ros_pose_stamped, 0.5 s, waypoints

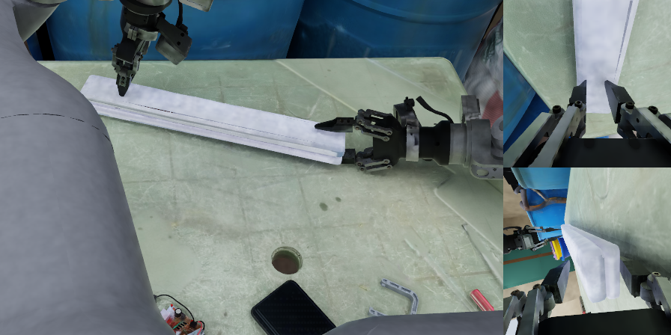R 569 -74 39, 29 91 -31, -9 -30 -95, 62. L 669 237 54, 6 17 -98, -95 30 -1, 24. Camera 0 197 700, 60 -18 -78, -11 -98 14
right_pose: {position: {x: 0.5689, y: -0.0744, z: 0.0389}, orientation: {x: -0.800, y: 0.123, z: -0.089, w: 0.580}}
right_gripper: {position: 0.0619}
left_pose: {position: {x: 0.6692, y: 0.2365, z: 0.0536}, orientation: {x: -0.588, y: 0.804, z: 0.050, w: 0.075}}
left_gripper: {position: 0.0239}

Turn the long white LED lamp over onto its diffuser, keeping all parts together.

right_pose: {position: {x: 0.5612, y: -0.1006, z: 0.0379}, orientation: {x: -0.810, y: 0.125, z: -0.087, w: 0.567}}
left_pose: {position: {x: 0.6673, y: 0.2344, z: 0.0489}, orientation: {x: -0.587, y: 0.805, z: 0.051, w: 0.073}}
